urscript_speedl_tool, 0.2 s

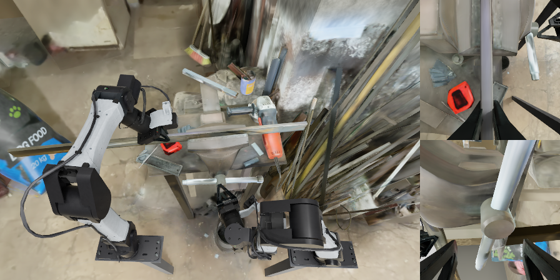R 33 832 295, -31 10 95, 8 99 -8, 66. L -147 692 429, 55 84 6, 10 0 -99, 10. Camera 892, -1 86 52, 100 1 0

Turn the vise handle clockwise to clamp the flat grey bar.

speedl(in_tool([0.001, -0.002, -0.001, 0.00, 0.00, 0.02]), a=5) # right
rq_move(83) # right
speedl(in_tool([0.000, 0.000, 0.000, 0.00, 0.00, 0.00]), a=5) # left
rq_move(255) # left
